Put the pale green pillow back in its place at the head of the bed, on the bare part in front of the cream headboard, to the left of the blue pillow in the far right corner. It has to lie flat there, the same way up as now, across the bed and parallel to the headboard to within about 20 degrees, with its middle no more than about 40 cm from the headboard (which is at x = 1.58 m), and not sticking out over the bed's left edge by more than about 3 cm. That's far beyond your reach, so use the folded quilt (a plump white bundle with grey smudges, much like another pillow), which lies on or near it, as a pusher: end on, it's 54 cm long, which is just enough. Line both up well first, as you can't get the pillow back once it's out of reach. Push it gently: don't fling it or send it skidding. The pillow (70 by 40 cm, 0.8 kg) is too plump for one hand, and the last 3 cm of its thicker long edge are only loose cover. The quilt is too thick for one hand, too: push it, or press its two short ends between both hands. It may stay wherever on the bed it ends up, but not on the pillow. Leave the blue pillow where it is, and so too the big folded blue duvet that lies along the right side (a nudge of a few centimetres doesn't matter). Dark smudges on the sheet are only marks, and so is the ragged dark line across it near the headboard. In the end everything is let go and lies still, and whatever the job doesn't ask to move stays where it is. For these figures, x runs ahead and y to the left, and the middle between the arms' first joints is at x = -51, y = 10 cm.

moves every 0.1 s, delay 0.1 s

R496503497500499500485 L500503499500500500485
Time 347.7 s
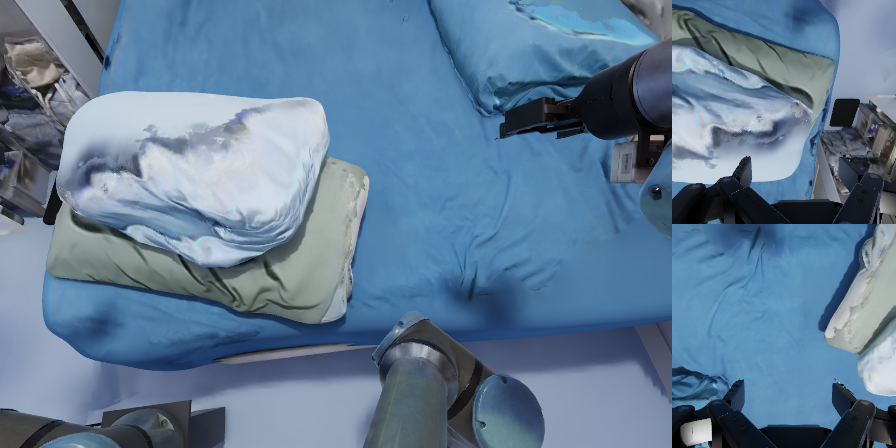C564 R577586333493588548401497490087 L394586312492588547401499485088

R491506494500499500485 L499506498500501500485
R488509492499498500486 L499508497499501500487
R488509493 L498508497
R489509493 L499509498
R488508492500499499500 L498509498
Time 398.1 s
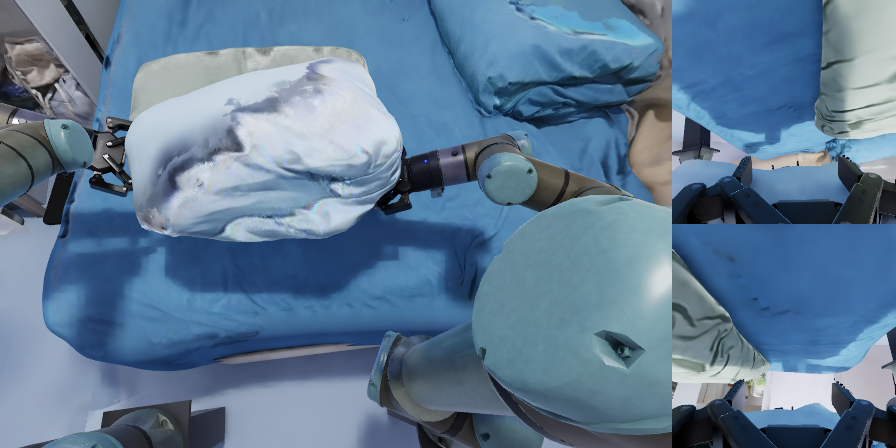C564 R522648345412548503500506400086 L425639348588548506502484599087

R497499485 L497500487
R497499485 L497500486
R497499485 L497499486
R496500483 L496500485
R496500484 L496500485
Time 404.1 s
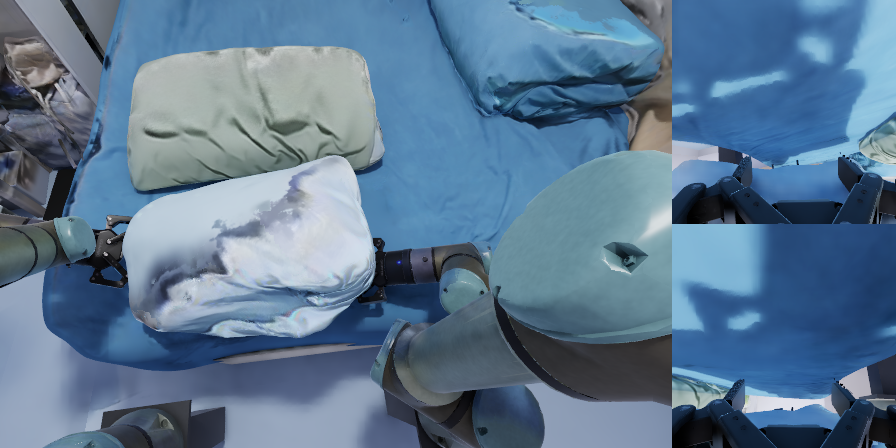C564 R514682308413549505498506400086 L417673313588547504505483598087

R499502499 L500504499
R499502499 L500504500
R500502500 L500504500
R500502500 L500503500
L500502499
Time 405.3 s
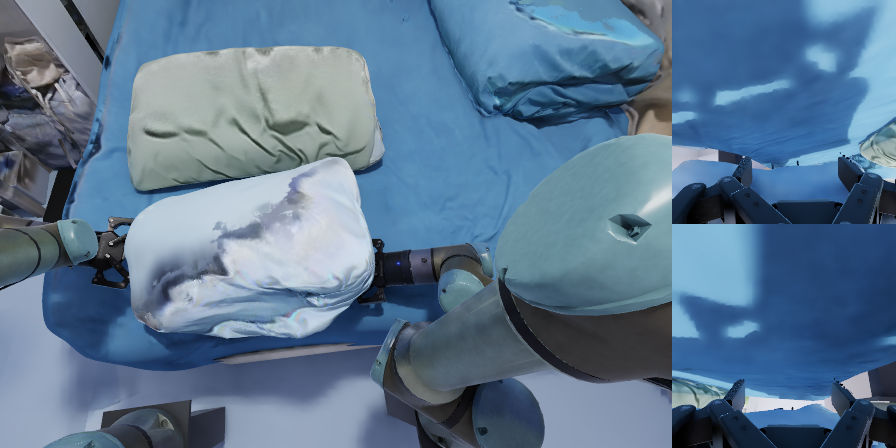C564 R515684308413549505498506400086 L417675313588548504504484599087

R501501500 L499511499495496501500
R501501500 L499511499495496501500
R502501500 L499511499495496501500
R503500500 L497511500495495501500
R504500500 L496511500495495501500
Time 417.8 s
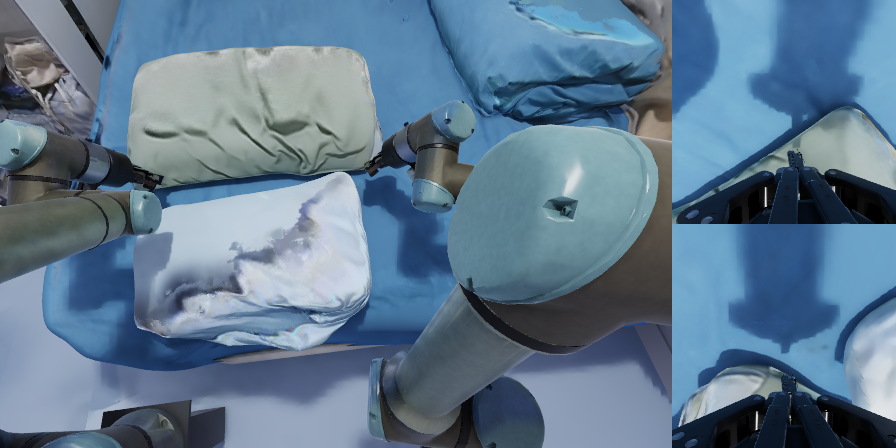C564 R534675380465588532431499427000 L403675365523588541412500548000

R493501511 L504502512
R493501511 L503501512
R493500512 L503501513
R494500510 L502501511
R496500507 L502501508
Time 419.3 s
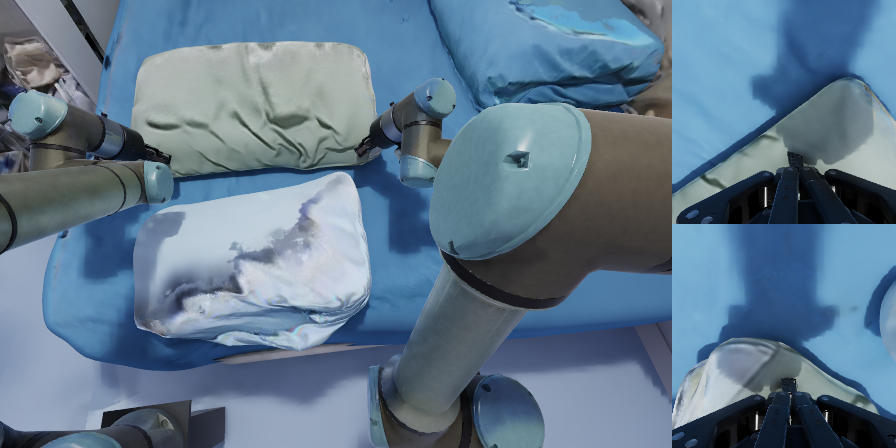C564 R529675395466588532431499428000 L405675381522588542412500547000

R499500516 L498502516501497500500
R499500516501502501500 L497502516501496499500
R498500515501502501500 L497502516501497499500
R497500515 L497501515501497499500
R498499512501502500500 L497501512
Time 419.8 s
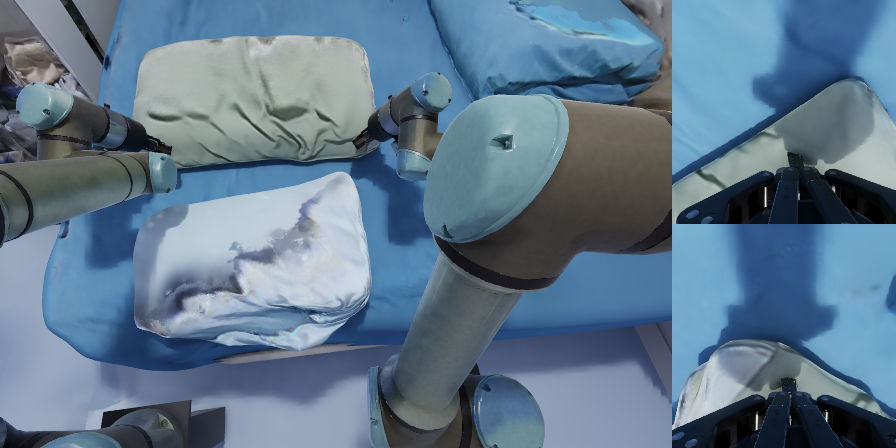C564 R528675402466587535428500430000 L404675389521587544410500543000

R498500512501503501500 L497501513501497500500
R499500513501504501500 L497502514501497500500
R498500516501503501500 L497502516502496500500
R498500515501503501500 L498502516501496499500
R498500515502503501500 L498502516501496499500
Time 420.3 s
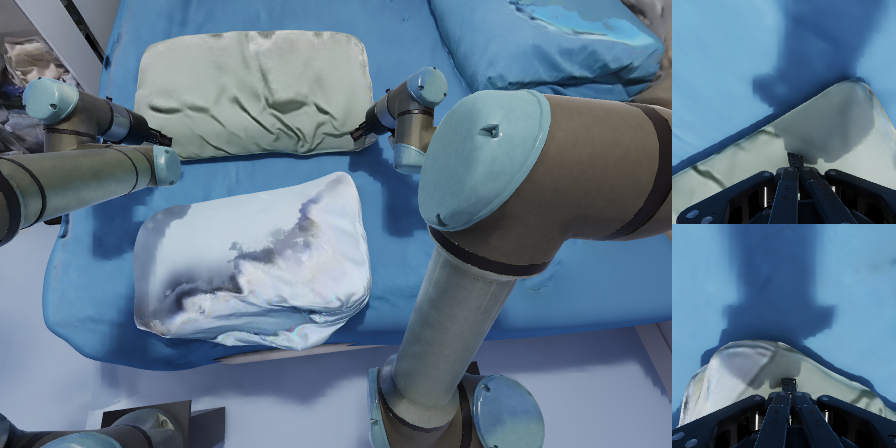C564 R527675408466586537425500434000 L403675396520586548408500538000

R499500515502504501500 L498502516501496499500
R498500515501503501500 L497502515501496500500
R499500513501503501500 L498502512501496500500
R498500512501503501500 L498502513501497500500
R498500513502503501500 L498503514501497500500
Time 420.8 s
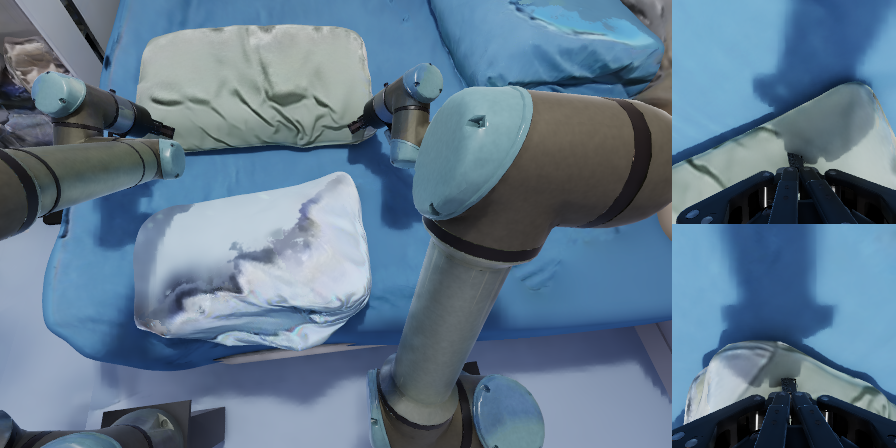C564 R526675414467585541422500438000 L403675403517584551405500532000

R498500515501503501500 L497502516501496500500
R499500516501503501500 L497503515501496499500
R499500515501504501500 L497502515502496499500
R499500515502504501500 L498503515502496499500
R498500515502503501500 L497503515501496500500
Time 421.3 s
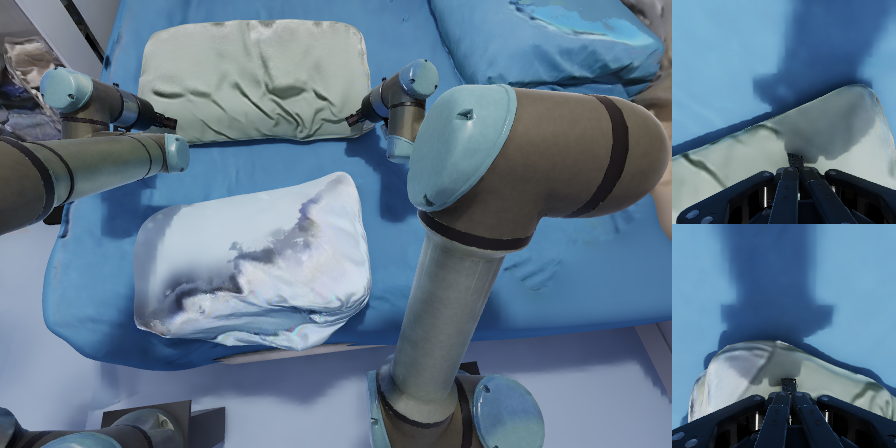C564 R526675421468584544419500442000 L402674410515583554404500527000

R498500513501502501500 L498503513500497500500
R498500512501503501500 L498503513501497500500
R499500513501503501500 L498503513501496500500
R499500515502504501500 L498503515501496500500
R499500516502503500500 L498503515501496500500
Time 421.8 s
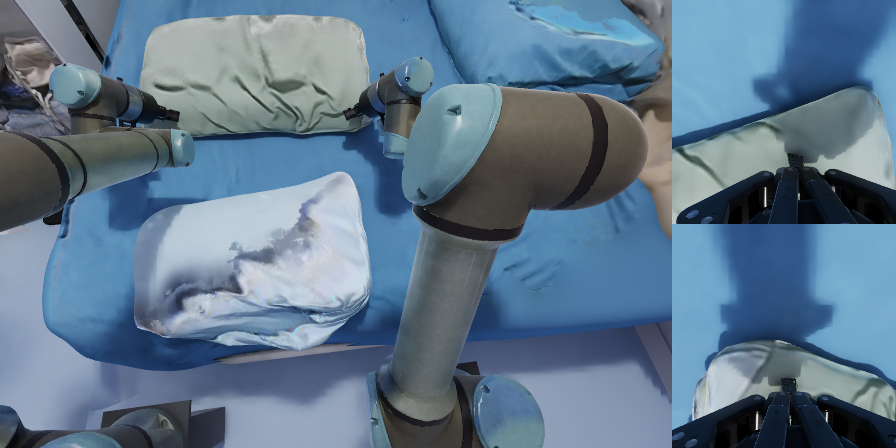C564 R525675427469582548416499446000 L401674417513581557402500522000

R498501515501504500500 L498503515501496500500
R498500515501503501500 L498503516501496500500
R499501514501504501500 L497503516501496500500
R499500512502503501500 L498504513501497499500
R499500513502503501500 L498503512501497500500
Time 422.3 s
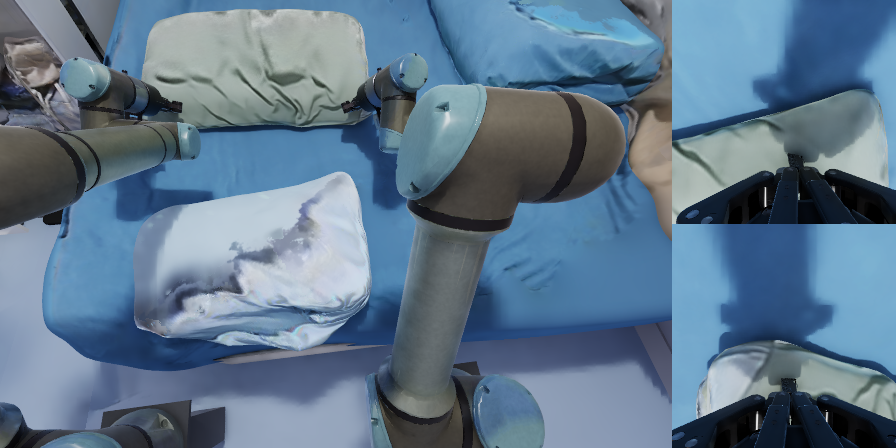C564 R524675434471581551413500451000 L400674425509579560401500516000

R499500514501503501500 L498503513501496500500
R499500516501503501500 L497503515501496500500
R499501515501503500500 L498504515501496500500
R499501515502503501500 L498504515501496500500
R498500515502504501500 L498504515501496500500
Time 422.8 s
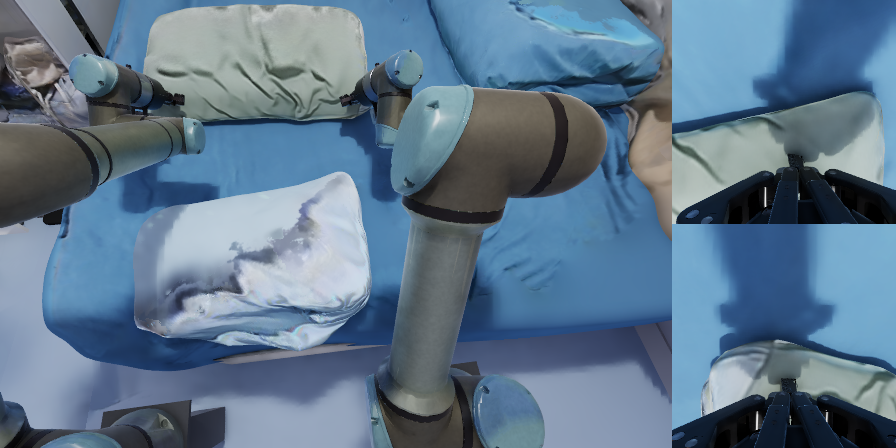C564 R524675440472579554411500455000 L400674431506578563401500510000

R499500515502504501500 L498504515501496500500
R499500513501503500500 L498504513501497500500
R499500514501503500500 L499504513501496500500
R499500514501503501500 L499504513501496500500
R499501516502504501500 L498504515501496500500
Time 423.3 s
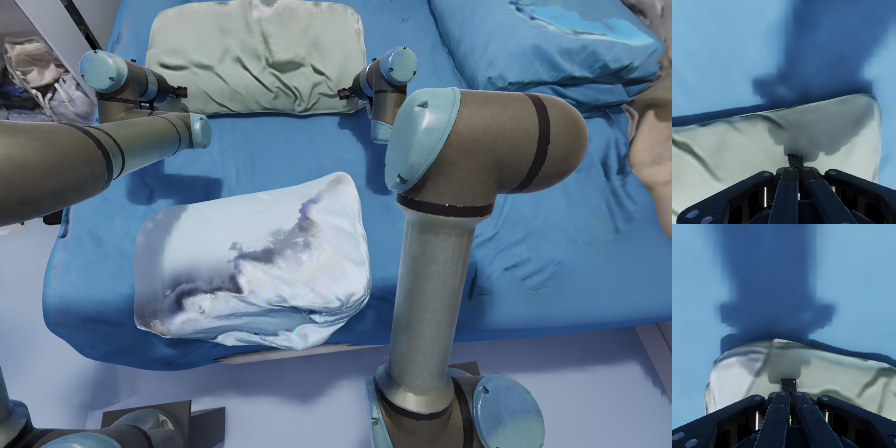C564 R523675447475578557409500460000 L399674438502576565400500504000

R499501516502503501500 L498504515501497500500
R499500516502504500500 L498504515502496500500
R499500516502503500500 L499504515502496500500
R499500516502504501500 L499504515502496500500
R499501514501503501500 L499505512501497500500
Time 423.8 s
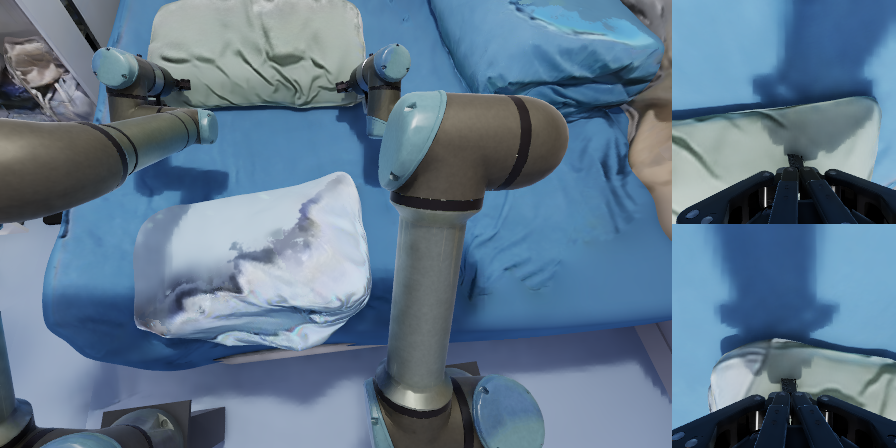C564 R523675454477576561406500465000 L399674446499573568400500498000

R499501513502503501500 L498505512501497500500
R499501514502503500500 L498505513502497500500
R499500516503504501500 L498504516502497501500
R499500517503504501500 L499505515502497501500
R499501517503504501500 L499505515502497501500
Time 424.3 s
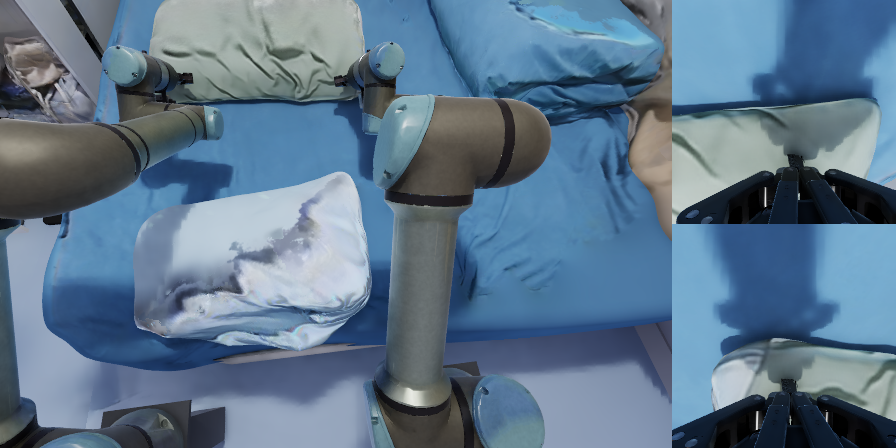C564 R522675461480573565405500470000 L398674453495570571400500493000

R499501517503504501500 L499505515503497500500
R499500516503504501500 L499504515503497500500
R500500513503503501500 L499505512502497500500
R500500514503502500500 L499505512502498500500
R500501515503501501500 L498505513502499500500
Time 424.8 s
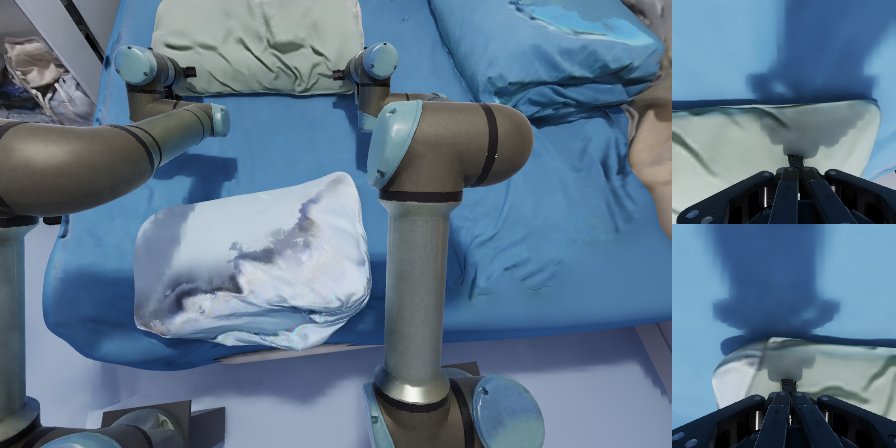C564 R522675468482570569403500475000 L398674460492566574401500489000

R499501517503501501500 L498505516503500501500
R499501516503501501500 L498505515
R500500517503501501500 L498505515502500501500
R499500517504501501500 L498505515502500500500
R499500516504501501500 L498505515503500500500
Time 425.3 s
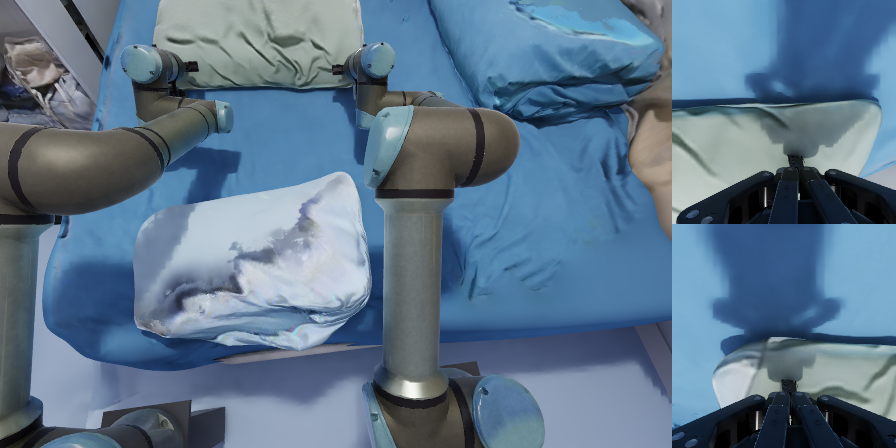C564 R522675475483566573403500477000 L398674467491562578401500488000

R499501513503501500500 L498505512502500501500
R500501512502501500500 L498505511502500501500
R499501511502501501500 L498505510
R500501511 L499505510502500500500
R500501510502500501500 L498506508
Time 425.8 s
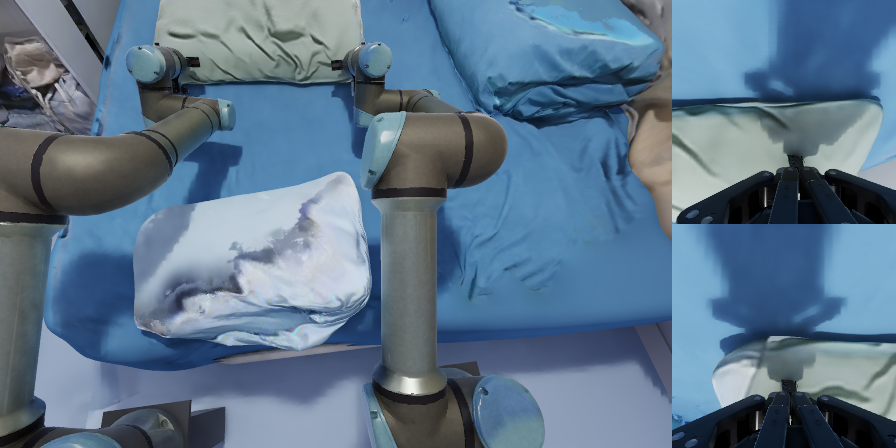C564 R521675481483563576402500479000 L397674473491559580401500488000

R500501509 L498505508
R500501508502500500500 L498505507501500500500
R501500508 L498505506
R501501507502500500500 L498506505
R500501506 L498505505500500501500
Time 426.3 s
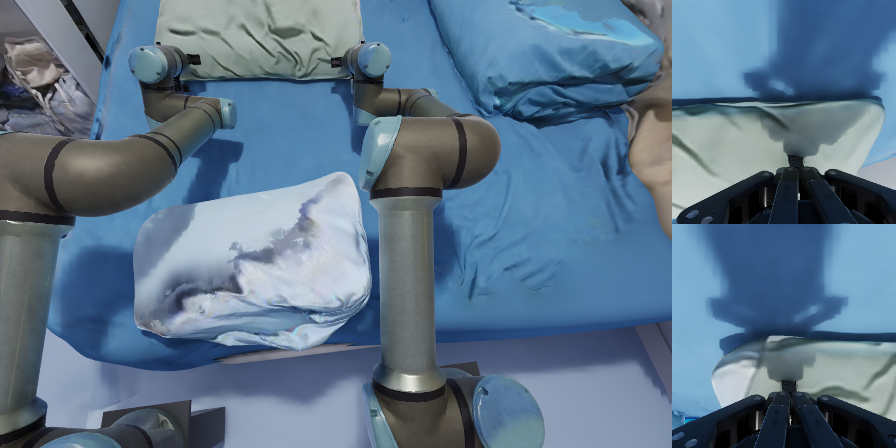C564 R521675485483561578402500479000 L397674477491556582401501488000

R500501505 L498505504
R501500505501500500500 L499505504
R501501504 L499506503
R501501504 L499506503500500500500
R501500504501500501500 L499505502
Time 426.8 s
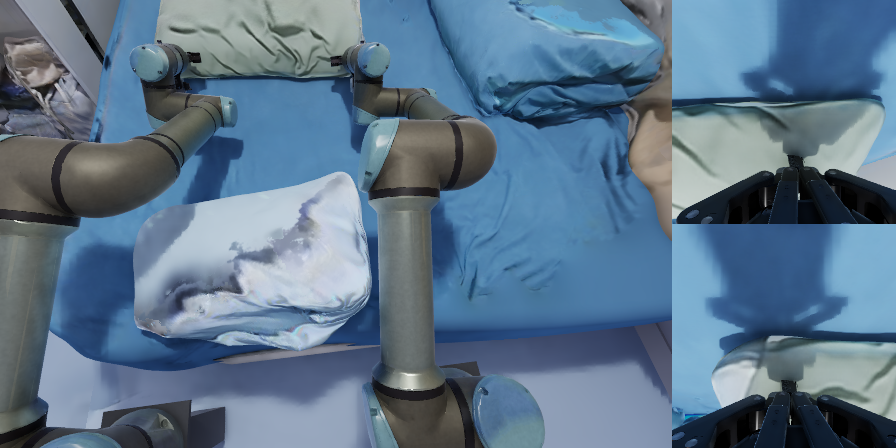C564 R521676487483559579402500478000 L397674479490555583401500488000

R501500503 L499505502
R501500503 L499505502
R501501503 L499506502500500500500
R501501503 L499506502
R501501503501500500500 L498505502
